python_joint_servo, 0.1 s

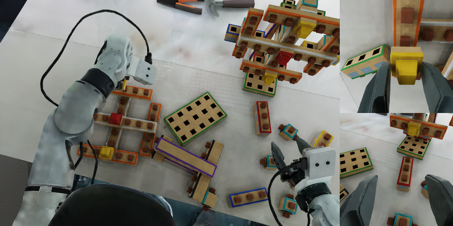R joints -36 -107 81 -17 90 -38 11, 297 -253 141, 86 37 -35, 40 -92 2, 54. L joints -96 29 -91 65 -5 17 -82, 389 185 79, 2 18 -98, -100 -5 -3, 31. Camera 90 -33 687, 37 9 -92, 24 -97 0
right.servo_j([-0.625, -1.876, 1.409, -0.297, 1.577, -0.659, 0.195])
right.gripper.move(0.054)
left.servo_j([-1.672, 0.502, -1.586, 1.141, -0.082, 0.305, -1.431])
left.gripper.move(0.031)

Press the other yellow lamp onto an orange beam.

right.servo_j([-0.690, -1.871, 1.352, -0.349, 1.482, -0.508, 0.184])
right.gripper.move(0.055)
left.servo_j([-1.692, 0.550, -1.597, 1.036, -0.120, 0.433, -1.409])
left.gripper.move(0.000)
